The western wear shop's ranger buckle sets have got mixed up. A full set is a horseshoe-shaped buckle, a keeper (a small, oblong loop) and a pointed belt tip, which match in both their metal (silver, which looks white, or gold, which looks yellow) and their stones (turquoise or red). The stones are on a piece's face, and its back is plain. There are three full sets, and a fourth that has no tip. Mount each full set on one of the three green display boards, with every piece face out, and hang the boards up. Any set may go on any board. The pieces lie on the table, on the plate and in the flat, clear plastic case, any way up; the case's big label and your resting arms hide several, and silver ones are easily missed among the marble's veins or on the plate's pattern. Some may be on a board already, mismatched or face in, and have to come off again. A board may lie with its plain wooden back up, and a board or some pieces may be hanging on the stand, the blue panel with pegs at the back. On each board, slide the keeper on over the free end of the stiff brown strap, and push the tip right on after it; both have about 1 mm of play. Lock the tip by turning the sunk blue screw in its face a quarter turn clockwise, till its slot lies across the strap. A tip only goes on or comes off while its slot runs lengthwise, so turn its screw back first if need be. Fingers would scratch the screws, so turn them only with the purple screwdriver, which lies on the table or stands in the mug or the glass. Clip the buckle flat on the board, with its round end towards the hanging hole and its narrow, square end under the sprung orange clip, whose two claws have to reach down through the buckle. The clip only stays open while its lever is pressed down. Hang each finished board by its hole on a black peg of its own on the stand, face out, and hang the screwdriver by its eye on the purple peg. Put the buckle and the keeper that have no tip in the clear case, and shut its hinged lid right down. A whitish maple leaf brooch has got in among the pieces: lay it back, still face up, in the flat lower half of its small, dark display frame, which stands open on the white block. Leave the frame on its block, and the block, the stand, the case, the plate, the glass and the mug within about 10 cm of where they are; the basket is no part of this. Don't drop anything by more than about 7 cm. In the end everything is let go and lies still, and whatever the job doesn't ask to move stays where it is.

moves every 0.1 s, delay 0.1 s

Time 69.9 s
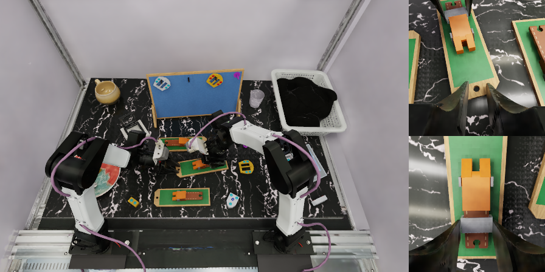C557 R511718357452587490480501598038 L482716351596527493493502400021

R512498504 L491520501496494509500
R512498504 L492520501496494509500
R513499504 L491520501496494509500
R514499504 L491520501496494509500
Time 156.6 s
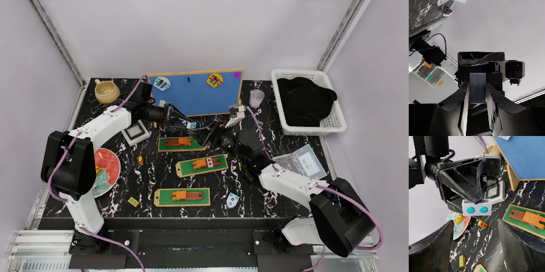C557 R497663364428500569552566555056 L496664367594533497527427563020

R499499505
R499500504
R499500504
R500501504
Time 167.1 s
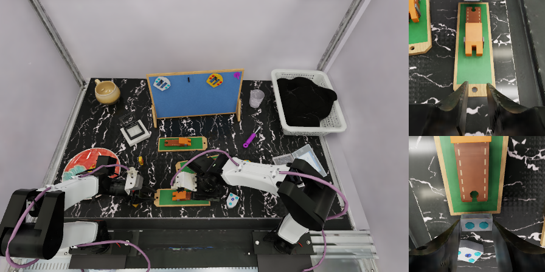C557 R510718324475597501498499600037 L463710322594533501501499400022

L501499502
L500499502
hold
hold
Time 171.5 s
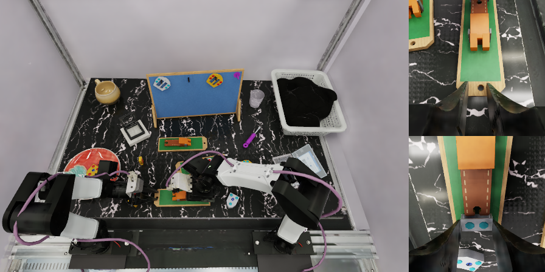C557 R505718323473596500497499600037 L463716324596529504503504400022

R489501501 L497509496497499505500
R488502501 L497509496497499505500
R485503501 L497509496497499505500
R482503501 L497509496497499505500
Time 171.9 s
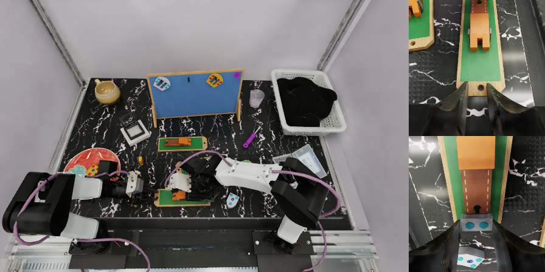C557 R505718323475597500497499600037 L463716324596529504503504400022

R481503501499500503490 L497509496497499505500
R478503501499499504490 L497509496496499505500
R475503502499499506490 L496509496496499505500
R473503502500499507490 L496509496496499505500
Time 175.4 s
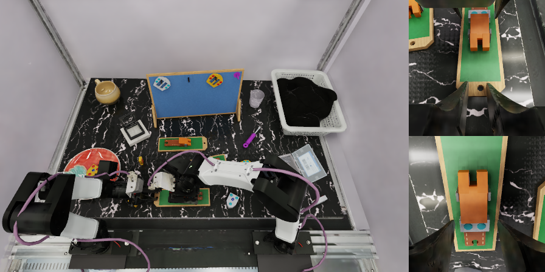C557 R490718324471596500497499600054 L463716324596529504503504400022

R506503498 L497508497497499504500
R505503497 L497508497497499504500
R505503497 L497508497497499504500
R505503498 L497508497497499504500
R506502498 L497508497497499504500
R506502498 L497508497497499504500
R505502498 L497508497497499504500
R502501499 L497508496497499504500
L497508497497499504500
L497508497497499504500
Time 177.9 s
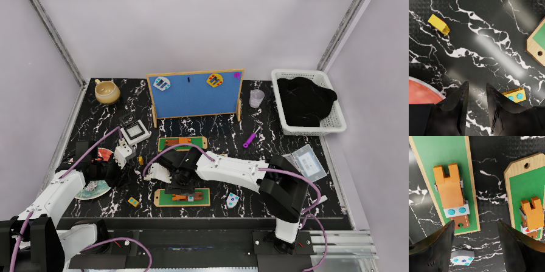C557 R488707332476595519510483598052 L434709339550577539570490430021

R436486556536548522490 L439452515498442511500
R437485552536550527500 L440448511501442509500
R437479547536549535500 L443445506505443507500
R436474543536548540500 L447442503509444505500
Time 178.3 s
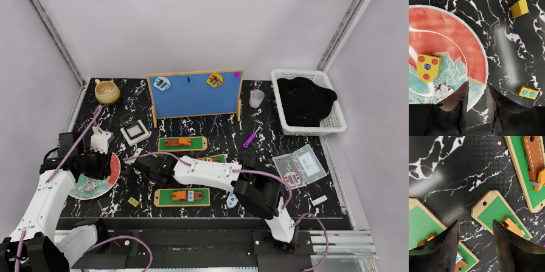C557 R471707346480581555547458578041 L416698341512585551597500477021

R441475536536546545500 L461447505512455502500
R445477531535544547500 L474453507514466499500
R452481522533541549500 L487465509512479498500
R456483515531537550500 L493473510510488498500
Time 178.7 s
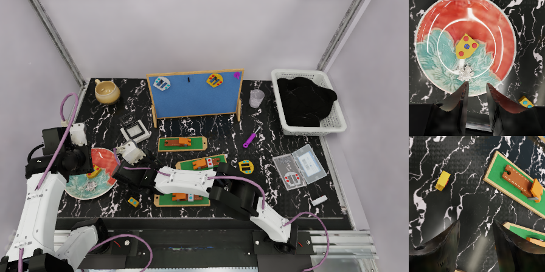C557 R455706354485554582583461541041 L405688340486583554598505518021

R465485508524529543500 L497478511509494498500
R471486504518522536500 L498478512510497499500
R482483504513515527500 L499478513510498499500
R489481505510511520500 L499478514510499499500
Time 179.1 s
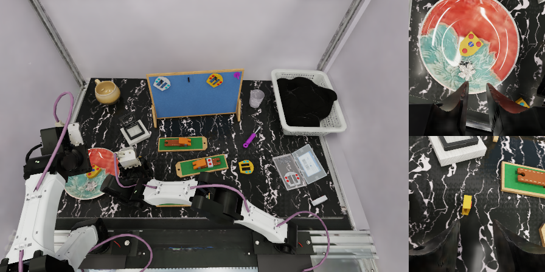C557 R446709354491535593598484515041 L404687339483583553597504526021

R494481505508508514500 L499480513509499500500
R495484505506506510500 L500485510507500500500
R495486504505505508500 L501492508505501500500
R495486503505504508500 L501496506503501500500
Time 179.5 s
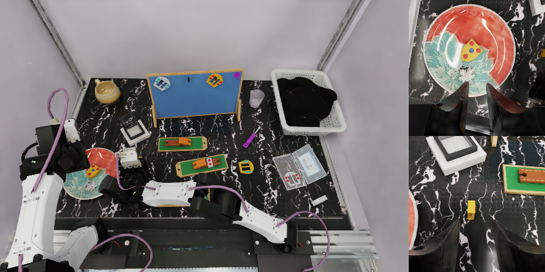C557 R445707355493531595599492510041 L403683341481579558596502528021

R496488503504504507500 L501498504
R497493501503502504500 L501499503
R498496500 L502500502
hold
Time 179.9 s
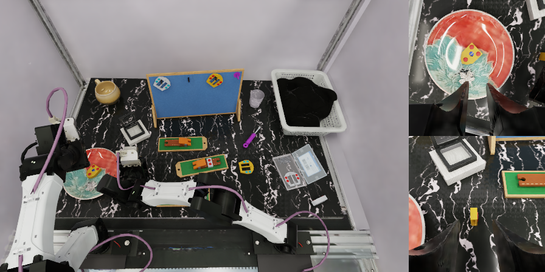C557 R444704356495526596600498506041 L403682342481578560596502528021

hold
hold
R501502500
R501502500
hold
hold
R500502500
R500502500
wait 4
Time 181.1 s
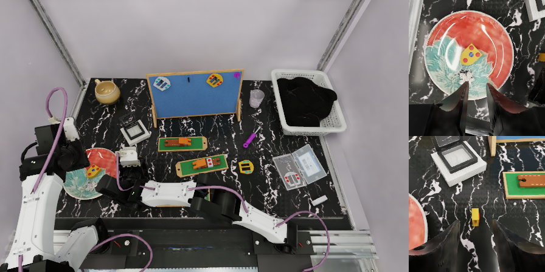C557 R444703356495526597600498506041 L403682342481578560596502528021

R499505503499500501500
R498508506
R497516508
R495520508
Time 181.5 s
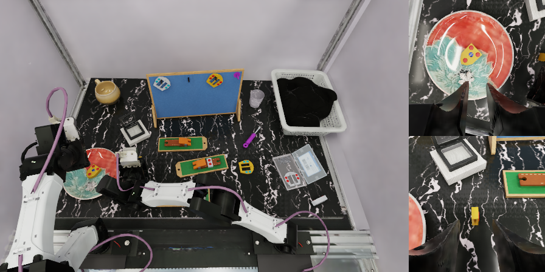C557 R443705356495526596600497506041 L403682342481578560596502528021

R495520510
R497517512500500503500
R498513514500500503500
R499510515500500503500
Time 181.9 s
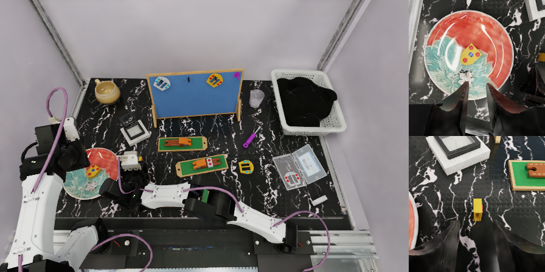C557 R442713357494527596600496507041 L403682342481578560596502528021

R501510513
R502510510500501501500
R503508507
R503506505
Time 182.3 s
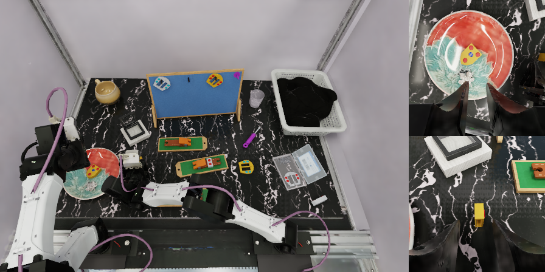C557 R442715359494526596600498507041 L403682342481578560596502528021

R502502505
R502500505
R502500505
R502500505
R502500505
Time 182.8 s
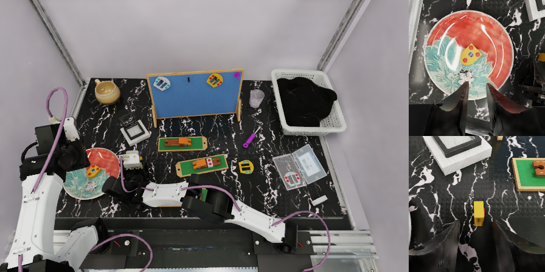C557 R442716359494526596600497507041 L403682342481578560596502528021

R502500504
R501501502
hold
hold
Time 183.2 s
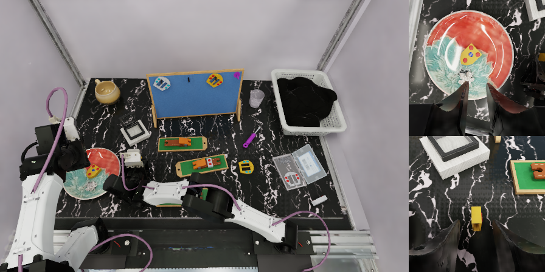C557 R443716361495526596600498506041 L403682342481578560596502528021

hold
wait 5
R500501499500499499465
R501501499500499499465
R501501499500499499477
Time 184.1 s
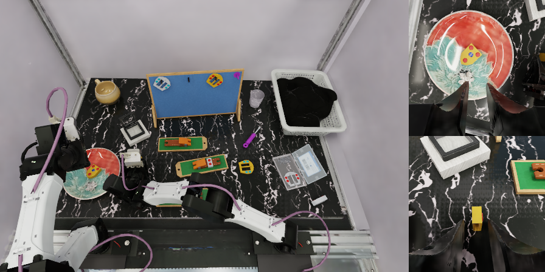C557 R443716361494526596600498506020 L403682342481578560596502528021

R501500499500500500495
R501500499499500499495
R501500499499500499495
hold
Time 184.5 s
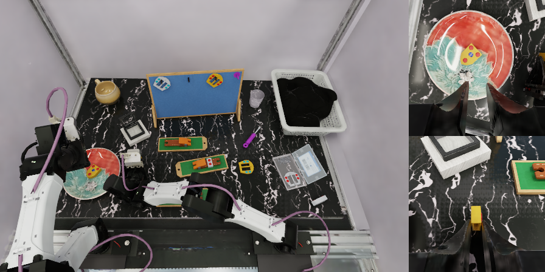C557 R443716361494526596600498507012 L403682342481578560596502528021

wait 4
R501494498
R500489498498498498490
R499479501495493496490 L501500499500501499500
R497470505492487495490 L502501499
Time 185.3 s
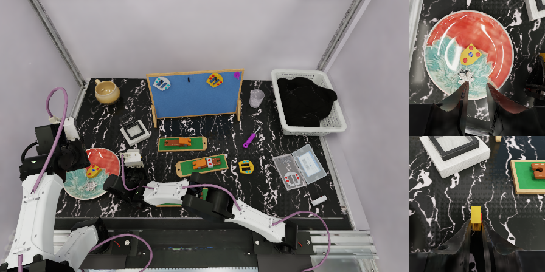C557 R443716361494527596600497507012 L403682342481578560596502528021

R506464514489475489490 L512500502498508496535
R516459525488465484490 L522500505496515495535
R529452532493457480490 L540497512494530492525
R529446534499451481490 L553491518493542491500
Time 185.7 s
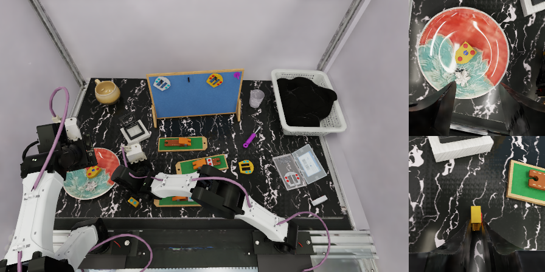C557 R450715362482545587594481529012 L406683343488581558598499521056

R529444525507445483490 L563486521495550489500
R525444515513441485490 L568486520496554489500
R524443506520439489490 L572487515497556487500
R523440502526438492490 L575486511498556485500
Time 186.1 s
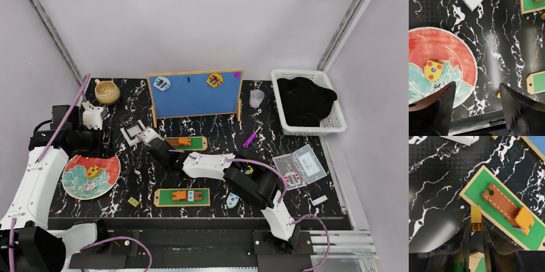C557 R468709368459560569564465568012 L424681351521584550597489477056

R522437496534439496490 L577485507500556483500
R521435492539439500490 L579484503501555480500
R519435483545441503490 L581483498503554477500
R518436477548442506490 L582482495503553474500
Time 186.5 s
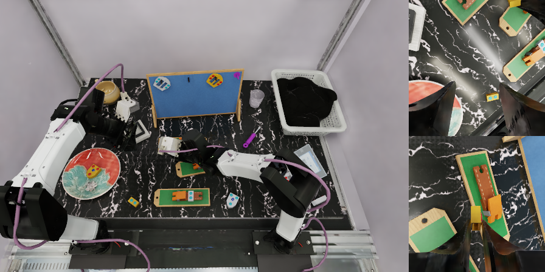C557 R484702365435558549517449584012 L446678356554580527570476432056

R518439471552447508490 L585482493505552471500
R518441467554450509490 L587482492506550469500
R514450474549461508490 L580488491507542472500
R511457482543472506490 L572493491508534475500
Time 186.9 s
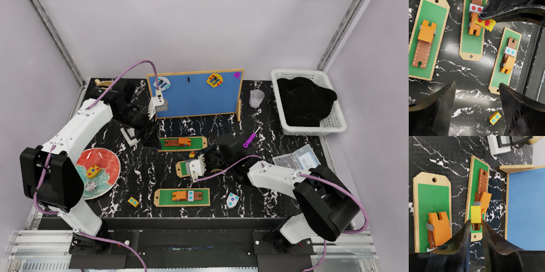C557 R496694354416545530482424563012 L471677358576565496522468408056

R500463493533482507490 L551498488505521483500
R496469498524488506490 L535500489502511489500
R492471503517492507490 L519497494501505493500
R493472505514495507490 L510497496500502494500
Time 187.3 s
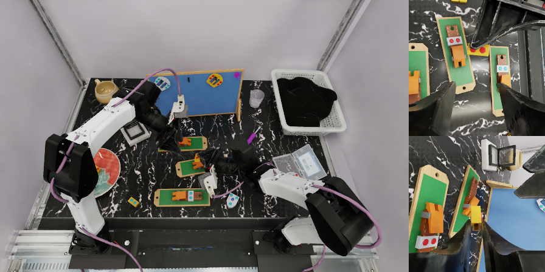C557 R498691350411539524473413542012 L487679355580556481498471404056

R494473506512497507490 L504497496498501495500
R495474506512497507490 L503497495497501496500
R495475506511498507490 L503496494497501496500
R496479505509498506490 L503496494497501496500
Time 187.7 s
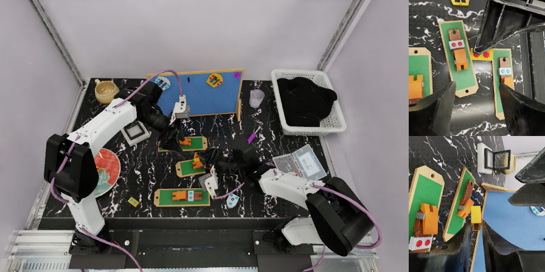C557 R498689350410537523473411537012 L488679356581556481497473404056

R496485503506499505490 L502497494497501496500
R498492502503500503490 L501497495498501497500
R499497502 L501497497
R501501500 L500497499
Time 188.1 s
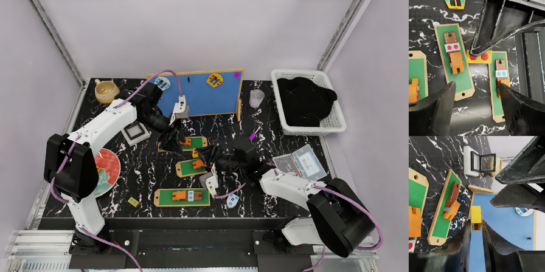C557 R497684351408530524477407530012 L489679354582553479495470405056

R501503500
R501504499
R501504500
R501503500
R501503500
R501503500
R501503500
